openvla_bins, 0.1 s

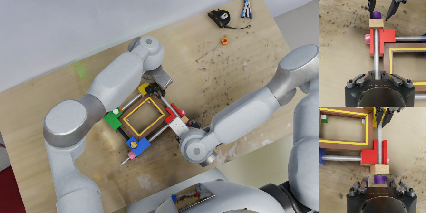R 96 78 1200, -1 -12 99, 74 -66 -7, 43. L 7 -36 1231, 17 41 90, -76 63 -14, 13. Camera 1239, 0 -22 -98

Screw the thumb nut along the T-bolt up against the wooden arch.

129 126 128 131 133 128 108 128 128 128 128 128 128 0
